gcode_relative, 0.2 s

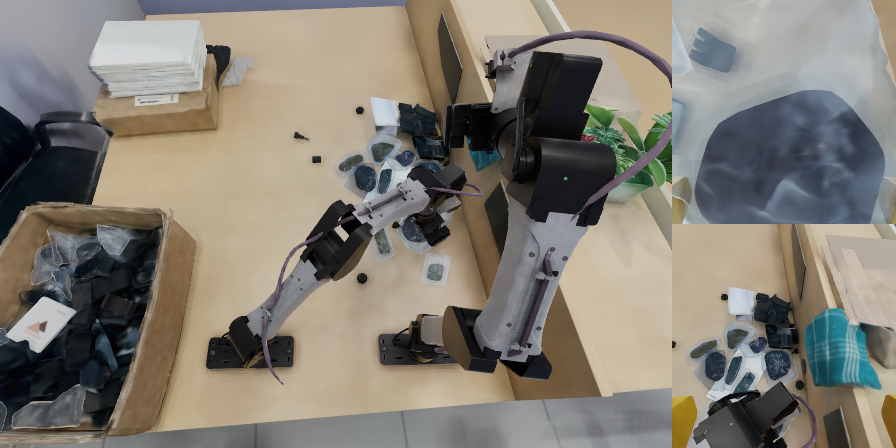R 280 -243 474, 83 -12 -54, -6 -99 14, 94. L 327 -246 28, 16 -21 -97, -87 -48 -4, 93. Camera -122 12 881, 47 -2 -88, -2 -100 1

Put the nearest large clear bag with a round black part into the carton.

T1 G91 G1 X0.0 Y0.0 Z0.0 A0.0 B0.0 C0.0 S93.9
T2 G91 G1 X-0.1 Y0.2 Z-0.5 A0.0 B0.0 C0.0 S93.6
